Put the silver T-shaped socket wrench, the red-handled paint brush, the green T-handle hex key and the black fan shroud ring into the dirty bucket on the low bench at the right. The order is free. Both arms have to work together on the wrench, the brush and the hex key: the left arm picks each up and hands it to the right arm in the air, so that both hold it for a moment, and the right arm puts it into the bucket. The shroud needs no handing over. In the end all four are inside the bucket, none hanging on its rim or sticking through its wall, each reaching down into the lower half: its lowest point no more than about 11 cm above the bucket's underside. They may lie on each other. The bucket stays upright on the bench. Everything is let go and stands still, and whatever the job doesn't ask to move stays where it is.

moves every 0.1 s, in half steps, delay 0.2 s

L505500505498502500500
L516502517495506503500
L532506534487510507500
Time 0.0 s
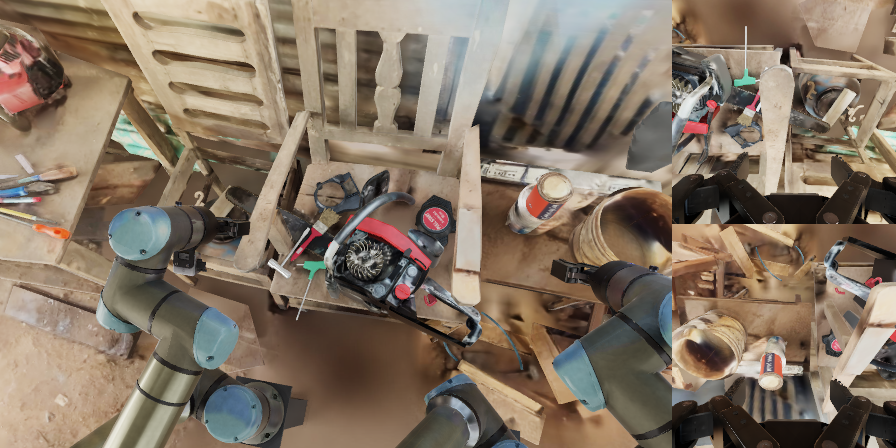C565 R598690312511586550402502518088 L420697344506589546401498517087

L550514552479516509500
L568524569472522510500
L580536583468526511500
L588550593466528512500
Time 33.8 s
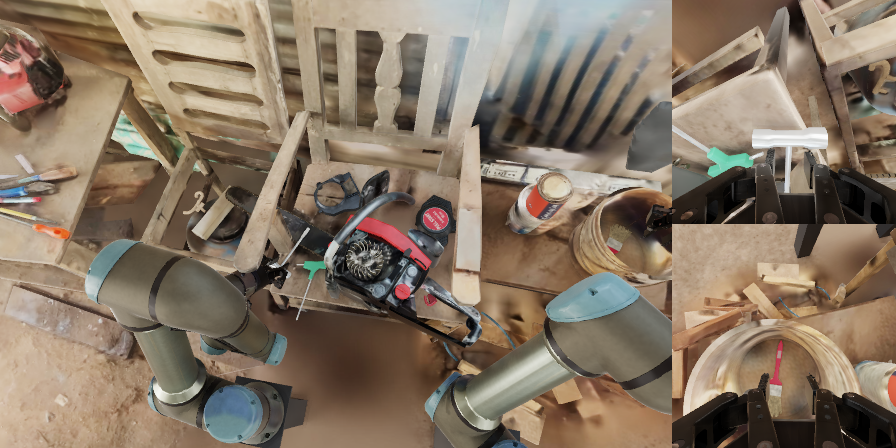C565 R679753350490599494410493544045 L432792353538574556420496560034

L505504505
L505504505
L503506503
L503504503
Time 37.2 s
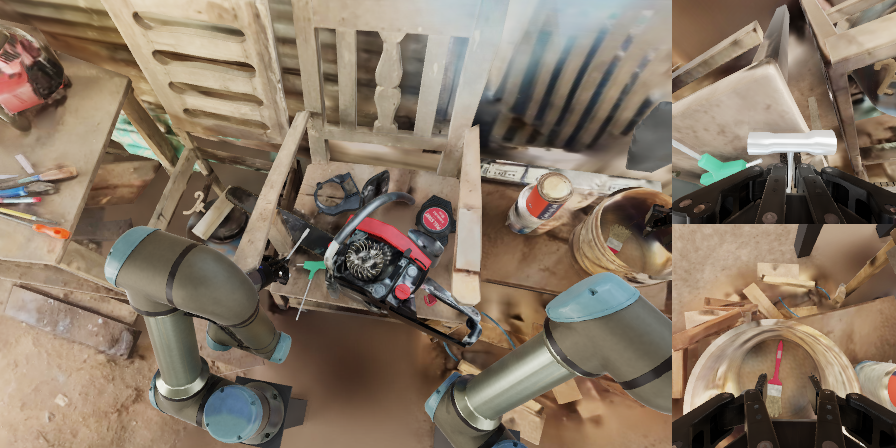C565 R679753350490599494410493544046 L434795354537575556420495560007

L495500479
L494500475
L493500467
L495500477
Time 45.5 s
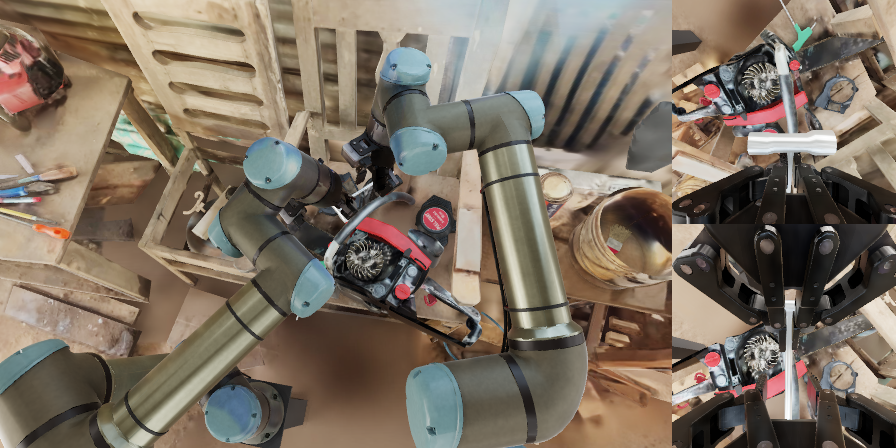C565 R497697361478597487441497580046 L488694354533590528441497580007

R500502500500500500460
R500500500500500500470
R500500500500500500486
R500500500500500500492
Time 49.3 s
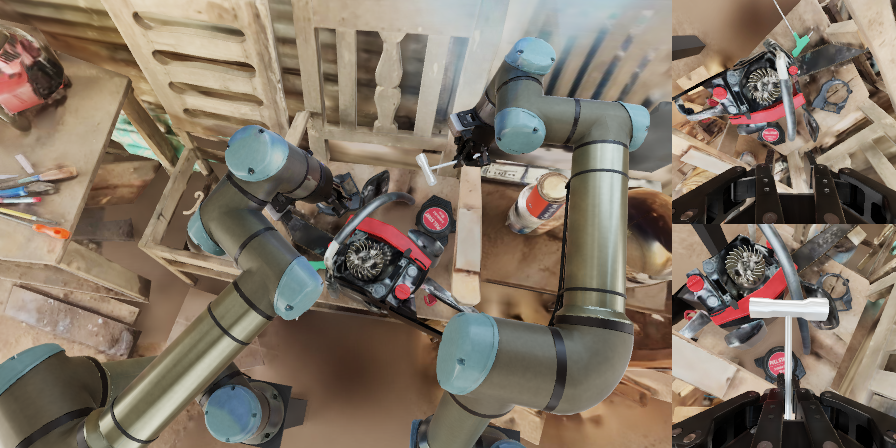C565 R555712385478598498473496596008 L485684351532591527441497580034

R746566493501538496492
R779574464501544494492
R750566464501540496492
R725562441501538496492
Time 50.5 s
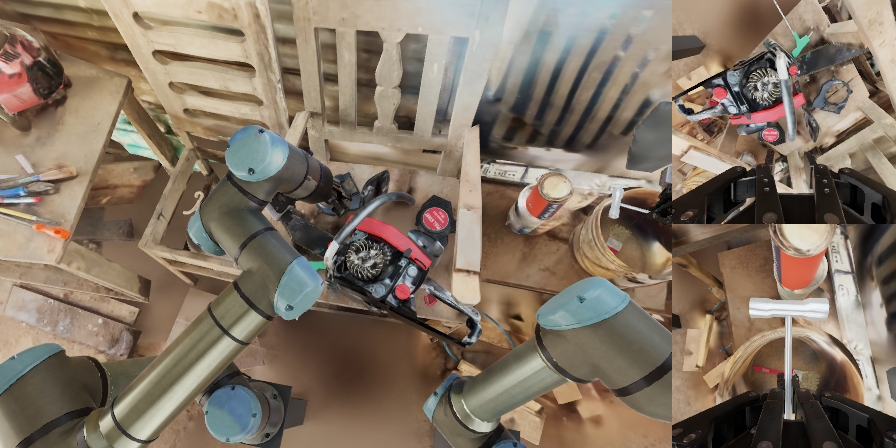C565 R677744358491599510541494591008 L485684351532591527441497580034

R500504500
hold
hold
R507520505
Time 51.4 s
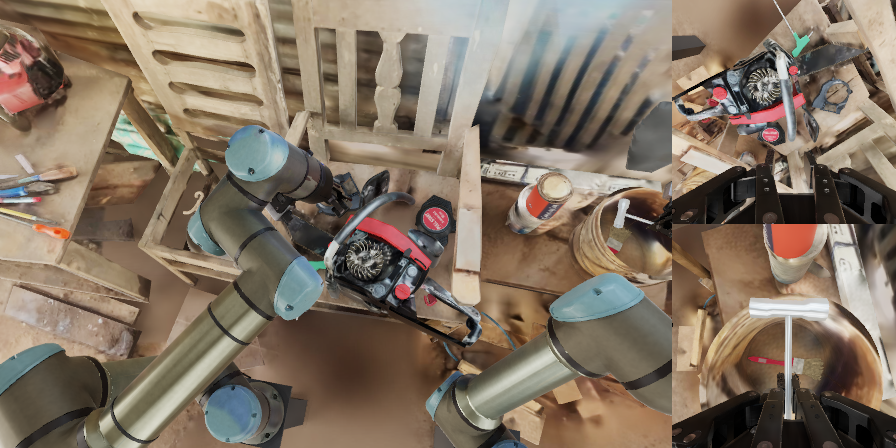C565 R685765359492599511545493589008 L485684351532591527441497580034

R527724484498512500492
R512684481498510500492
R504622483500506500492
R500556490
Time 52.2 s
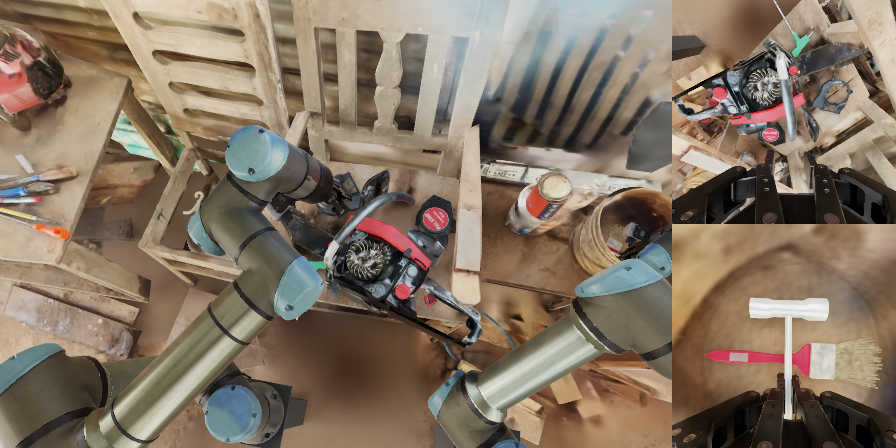C565 R691812356494599511553494585008 L485684351532591527441497580034

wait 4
R500502500
R500504500
R500506500
R500506500
R500506500
R500506500
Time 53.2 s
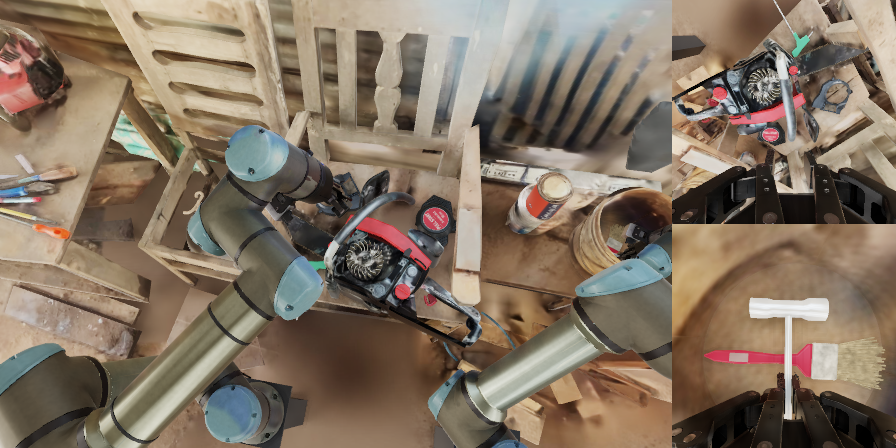C565 R691813356494599511553494585008 L485684351532591527441497580034

R498506498
R498504498
R498504498
R500504500
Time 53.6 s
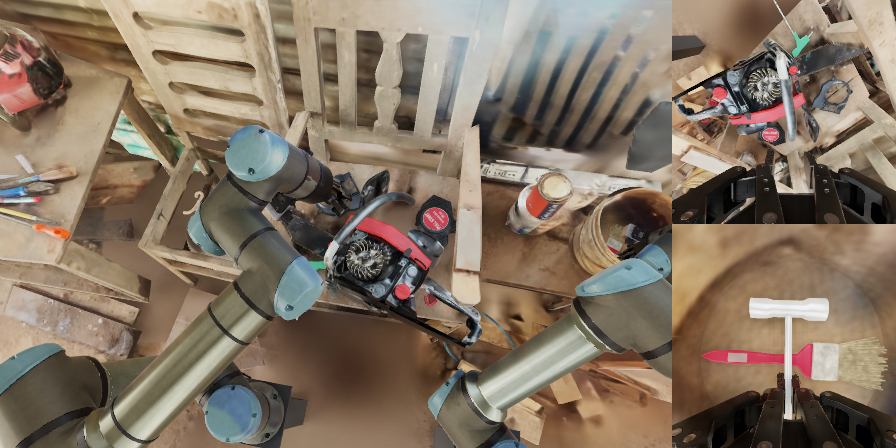C565 R691814356494599511553494585008 L485684351532591527441497580034

R500506500
R500508500
R500506500
R500506500
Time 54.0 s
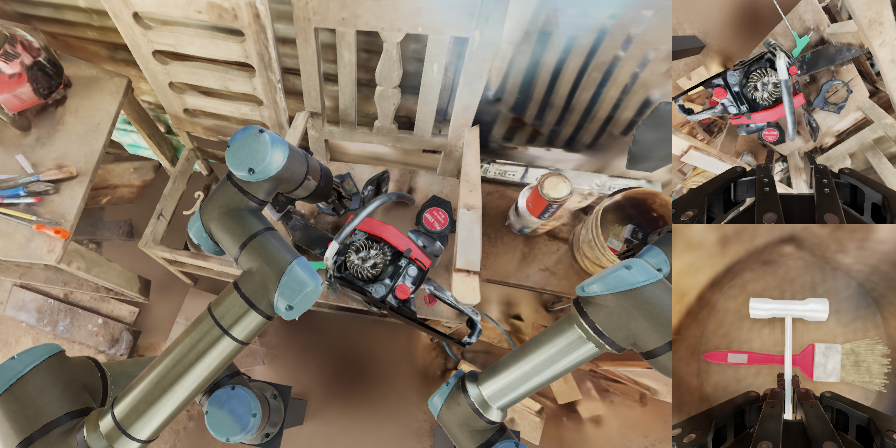C565 R691815356494599511553494585008 L485684351532591527441497580034

R500504500
R500504498
R498506498
R498506498
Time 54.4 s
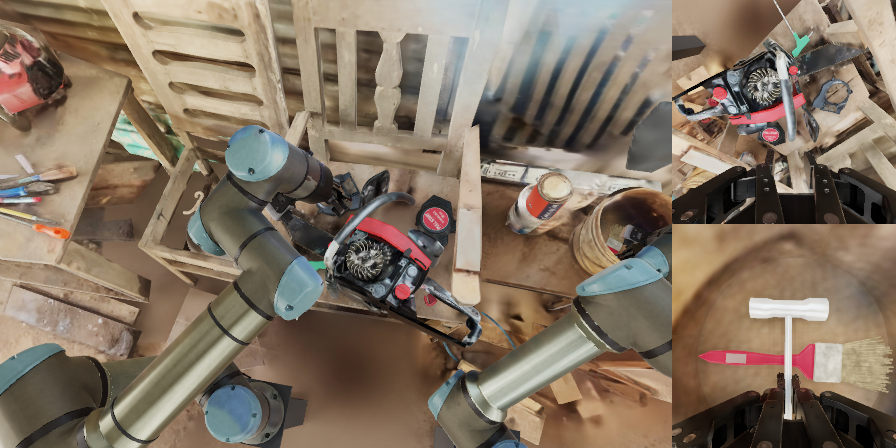C565 R691816356494599511553493585008 L485684351532591527441497580034

R498508498
R498508498
R498508498
R498508498
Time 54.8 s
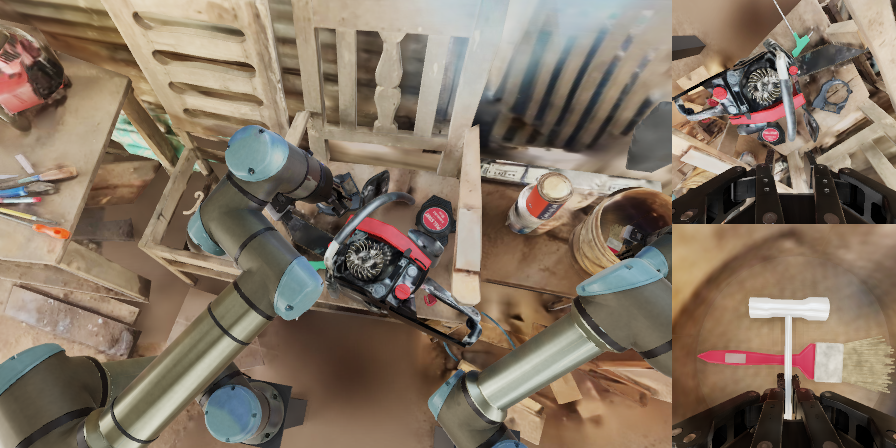C565 R691817356494599511553493585008 L485684351532591527441497580034

R500500500
hold
R500498498
hold
R500496500
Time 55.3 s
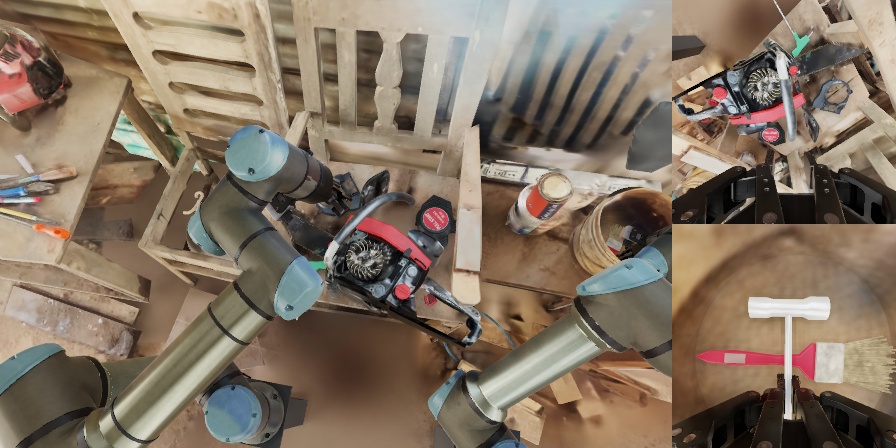C565 R691817356494599511553494585008 L485684351532591527441497580034

R498492500
R498492500
R500492500
R500494500
R500496500
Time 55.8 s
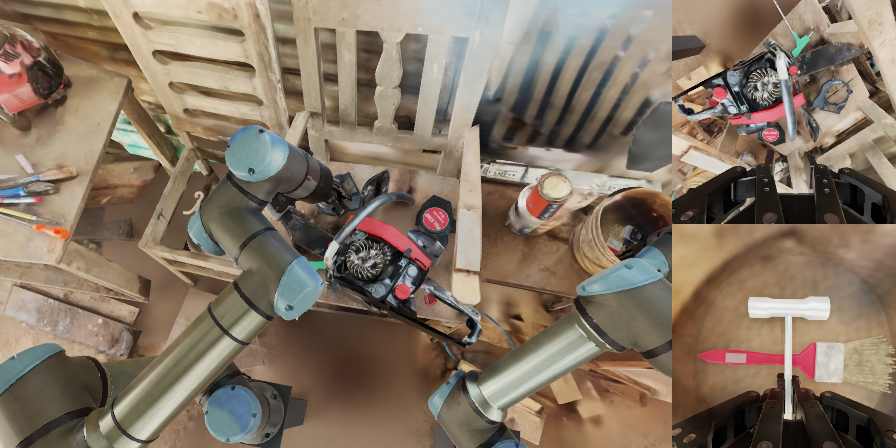C565 R691816356494599511553494585008 L485684351532591527441497580034

hold
hold
hold
R500498500500500500516
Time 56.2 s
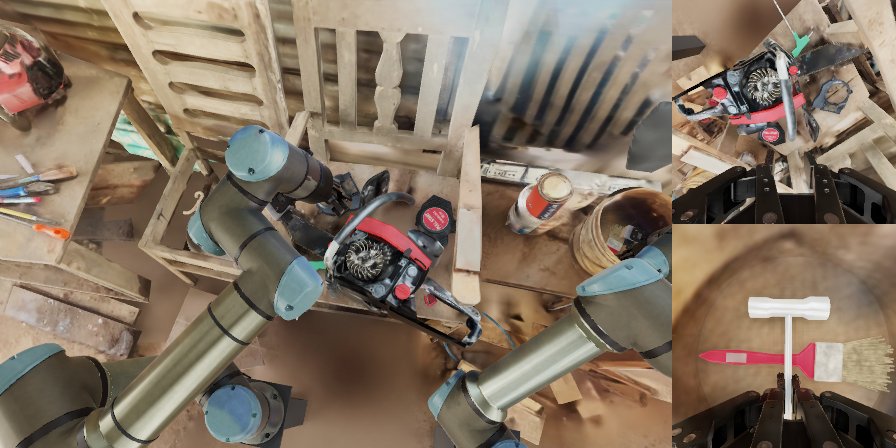C565 R691816356494599511553494585008 L485684351532591527441497580034

R500496500500500500516
R500494500500500500516
R500492500500500500507
R496482501
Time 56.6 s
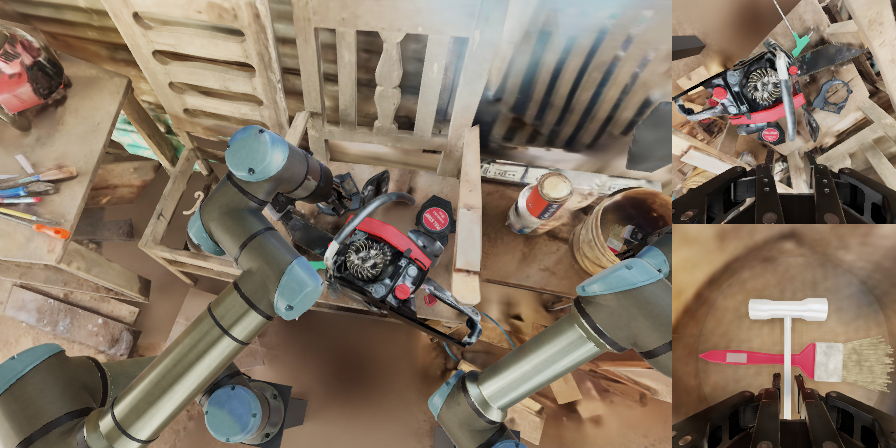C565 R691815356494599511553494585024 L485684351532591527441497580034

R494472501
R490452502500498500500
R486440501500496500500
R482414502500494500500
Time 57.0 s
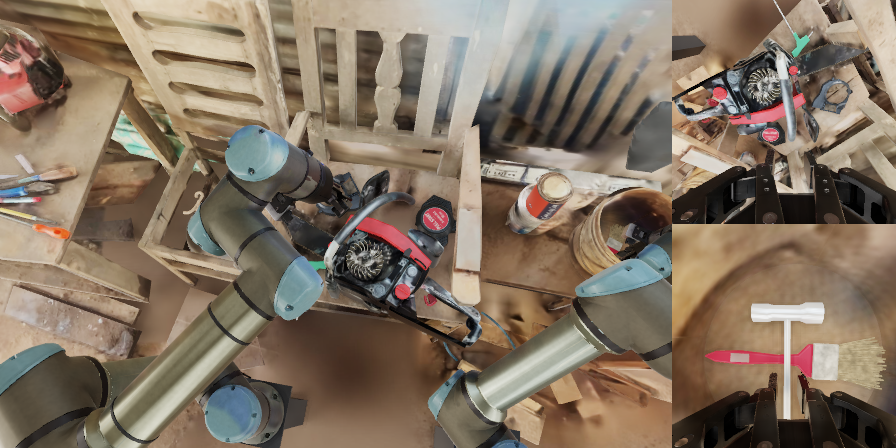C565 R690811356494599511553494585024 L485684351532591527441497580034

R478400501500492500500
R476388503500492500500
R476386503500492500500
R476386503500494502500
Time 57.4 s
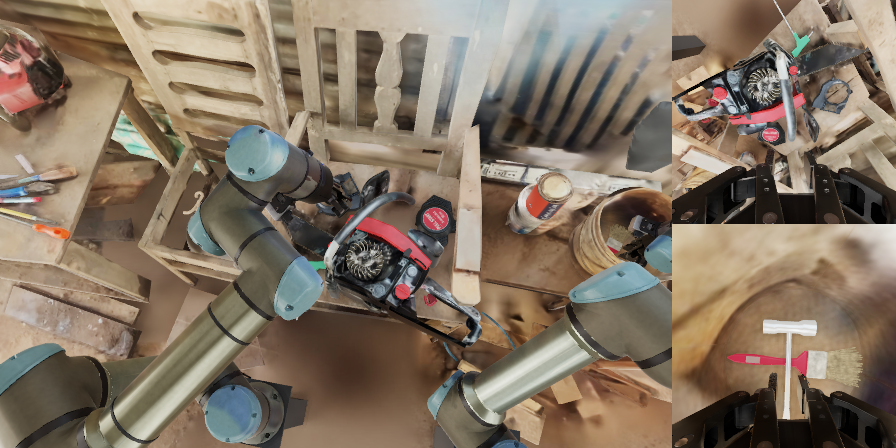C565 R686794356493599511549494587024 L485684351532591527441497580034

R476386503500494502500
R476384503502494502500
R476384503502492500500
R476384503500492500500
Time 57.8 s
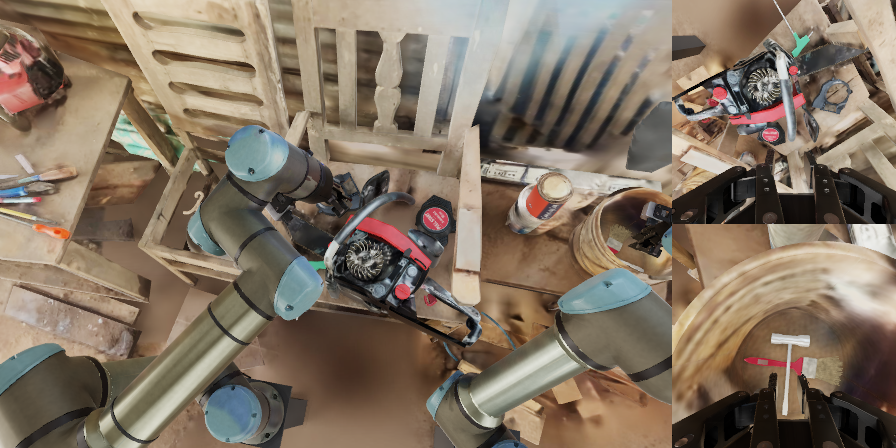C565 R682773356492599511545494589024 L485684351532591527441497580034

R477386505500492500500
R484428503
R494470501
hold
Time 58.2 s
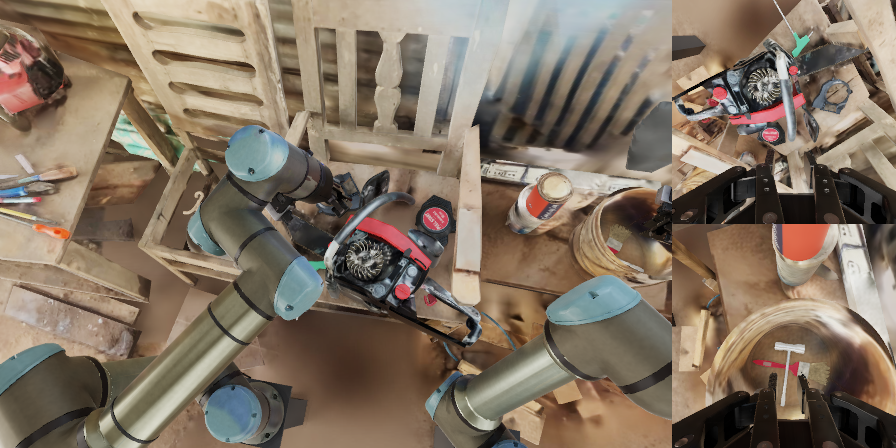C565 R678754357491599511541494591024 L485684351532591527441497580034

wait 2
L498510498
L492540492496494499500
L482582481489484498500
L469626470481474498500
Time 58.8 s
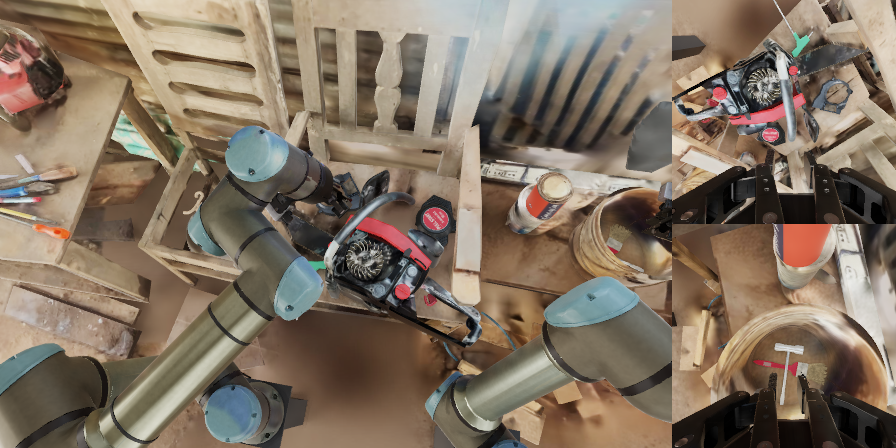C565 R678754357491599511541494591024 L484686350532591527440497580034

L454658459477468499500
L443680445475464499500
L432694433475462499500
L426696424473462500500
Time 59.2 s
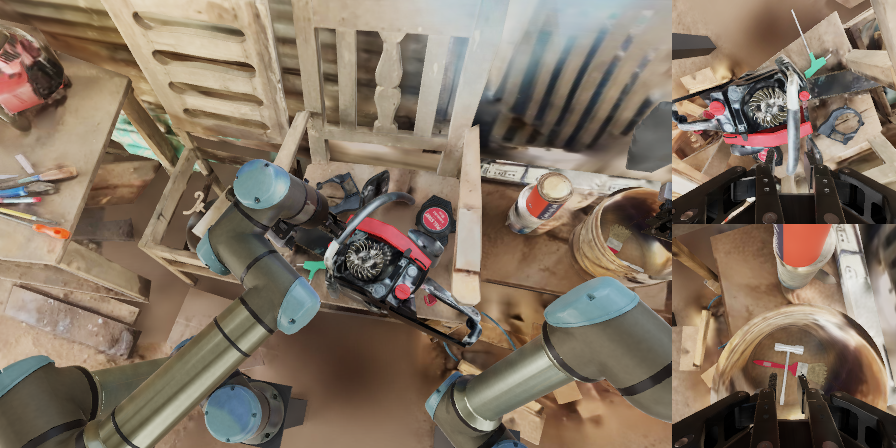C565 R678754357491599511541494591024 L477713343528594520426507567034

L421690421475462499500
L423672421478464501500
L429648428482468502500
L442614439484476503500
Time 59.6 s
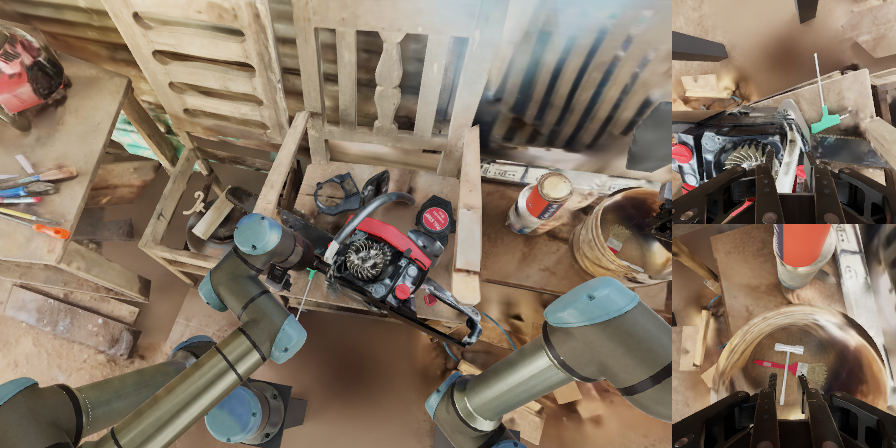C565 R678754357491599511541494591024 L463747329524596512413516546034

L463570461490484502500
L484530483496492501500
L495506497
hold
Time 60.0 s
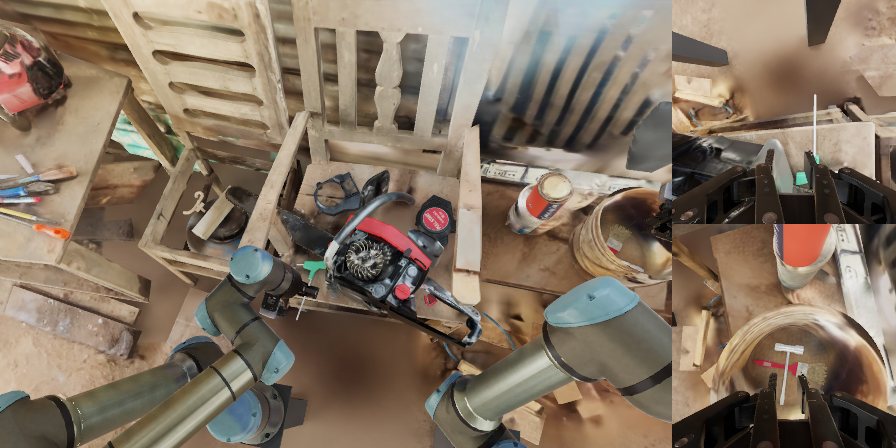C565 R678754357491599511541494591024 L456763321522597507408518534034

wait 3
L495540505497498507500
L477622509497494523500
L452690506498490539500
L446670495500492537500
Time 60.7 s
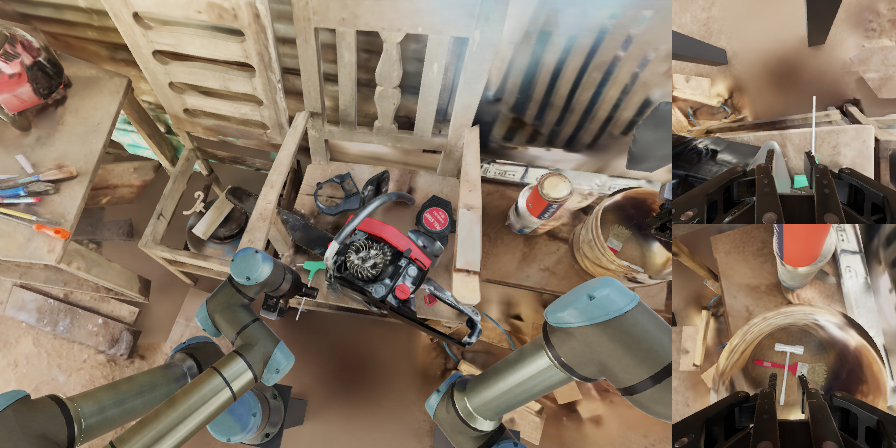C565 R678754357491599511541494591024 L454770322517598507406514532034

L466588495500496520500
L491522498
hold
hold
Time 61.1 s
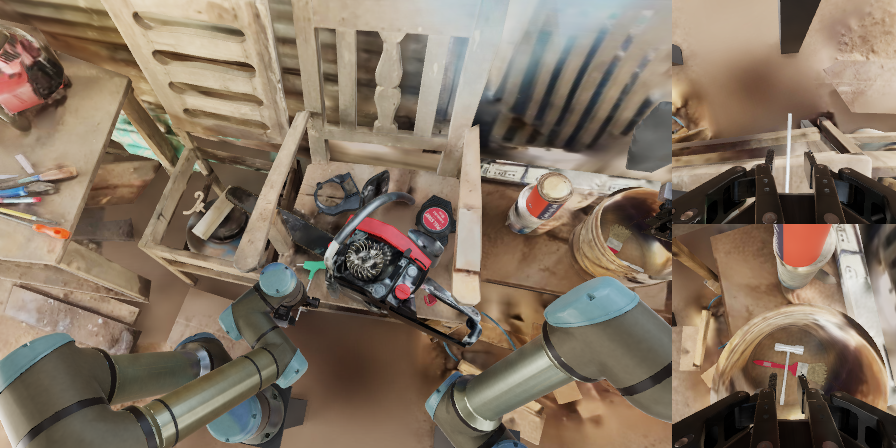C565 R678754357491599511541494591024 L447792321501600507404499529034

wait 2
R500498500500500500522 L502504502500500500494
R500498500500500500522 L500508502500500500494
R500500500500500500522 L500512502500500500494
R500500500500500500509 L500512498
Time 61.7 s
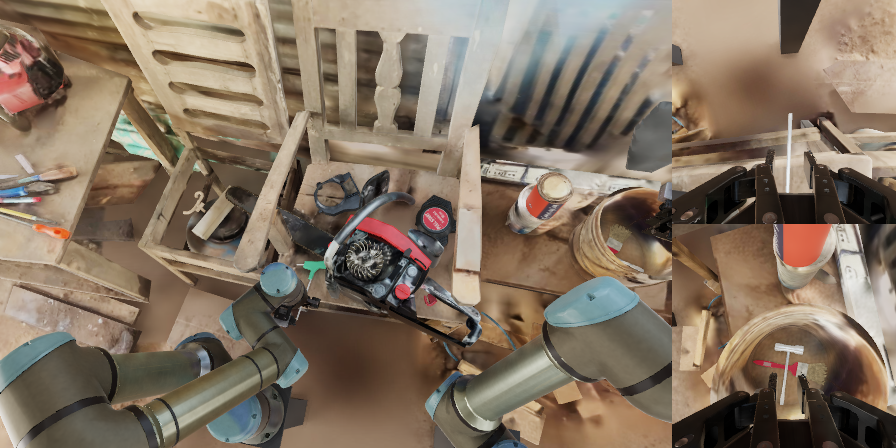C565 R678754357491599511541494591041 L448793321501600507404499529028

L500510498
L500508498
L498508500
L498508500
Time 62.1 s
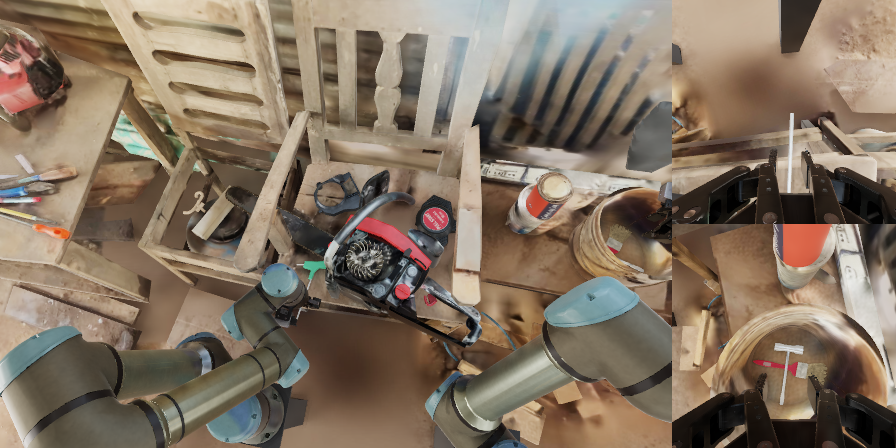C565 R678754357491599511541494591046 L448794321501600507404499529028

L498508500
L498508498
L498508498
L498506498
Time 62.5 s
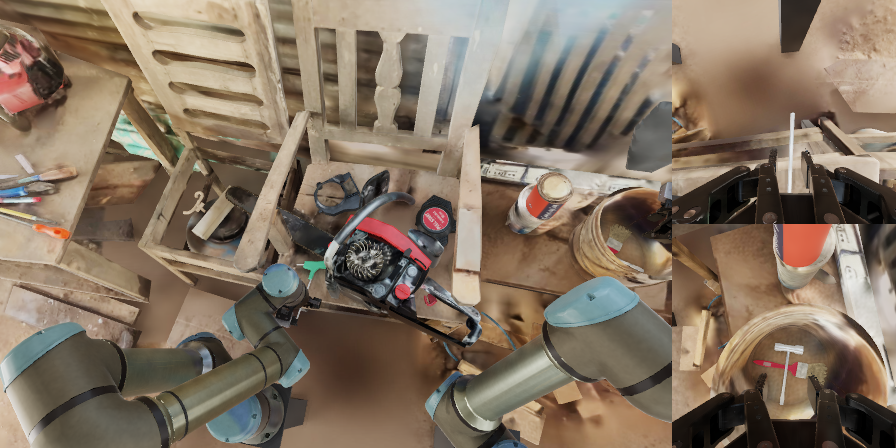C565 R678754357491599511541494591046 L448795322501600507404499529028

L498506500
L498506500
L498506500
L498506498
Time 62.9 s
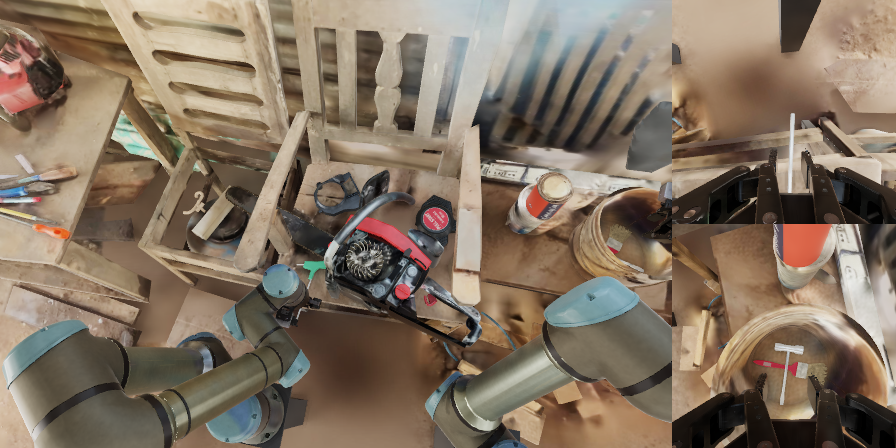C565 R678754357491599511541494591046 L448796322501600507404499529028

L498508498
L498508498
L498506498
L498504498
